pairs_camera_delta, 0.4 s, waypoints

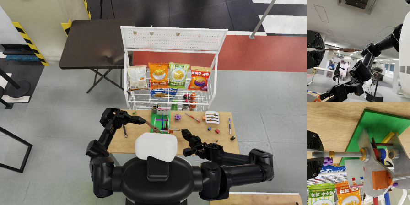R 214 210 1351, -47 -45 76, 3 -87 -50, 11. L -59 116 1132, 96 14 -25, 9 67 73, 4. Camera 1347, 1 -50 -86

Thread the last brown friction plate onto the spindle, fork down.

R: rotation rx=+0.0 ry=-0.1 rz=+0.0 grip=-11 | L: position x=+16 y=-9 z=+2 rotation rx=+13.7 ry=-9.3 rz=+6.5 grip=-4
